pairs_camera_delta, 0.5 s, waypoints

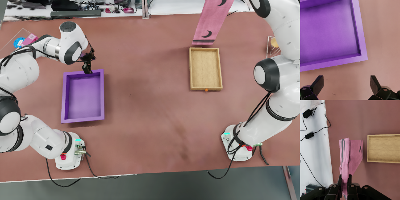R 386 -558 931, 3 8 100, -2 100 -8, 12. L -344 -203 1157, 2 32 95, 9 -94 32, 85. Camera 1258, -1 -32 -95

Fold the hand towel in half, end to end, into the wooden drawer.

R: position x=-1 y=+1 z=+0 rotation rx=-0.1 ry=-0.2 rz=-0.1 grip=-12 | L: position x=+0 y=+0 z=+0 grip=-1
